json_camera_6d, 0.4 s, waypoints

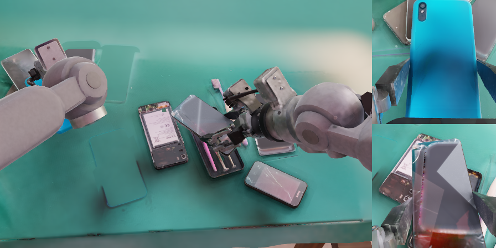R 57 7 943, -51 6 86, 66 -62 44, 71. L -273 -53 1000, -36 0 93, 83 -46 32, 77. Camera 853, 0 -57 -82
{"right": {"position": [0.057, 0.007, 0.943], "rotation": [-0.557, -0.784, -0.272, 0.656, -0.617, 0.435], "gripper": 0.071}, "left": {"position": [-0.273, -0.053, 1.000], "rotation": [-0.430, -0.888, -0.162, 0.829, -0.460, 0.319], "gripper": 0.077}}

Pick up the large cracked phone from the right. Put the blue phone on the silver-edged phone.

{"right": {"position": [0.008, 0.019, 0.927], "rotation": [-0.699, -0.592, -0.401, 0.343, -0.770, 0.538], "gripper": 0.059}, "left": {"position": [-0.326, -0.098, 1.031], "rotation": [-0.441, -0.882, -0.167, 0.819, -0.471, 0.327], "gripper": 0.064}}
